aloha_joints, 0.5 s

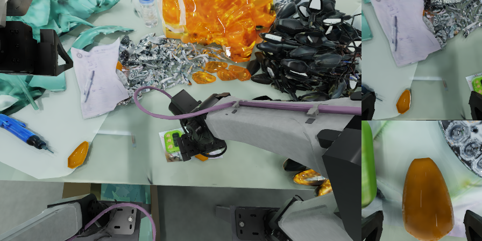R joints 44 101 52 -41 0 23, 200 -39 22, 0 0 -100, 35 -94 0, 76. L joints 12 74 91 -79 6 11, 273 273 320, 48 0 -88, -1 -100 0, 90. Camera 53 5 567, 41 3 -91, 4 -100 -2
[0.215, 1.288, 1.588, -1.382, 0.105, 0.196, 1.00, 0.760, 1.761, 0.907, -0.714, 0.003, 0.405, 0.85]

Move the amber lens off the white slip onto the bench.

[0.215, 1.288, 1.588, -1.382, 0.105, 0.196, 1.00, 0.756, 1.768, 0.883, -0.690, 0.002, 0.406, 0.84]
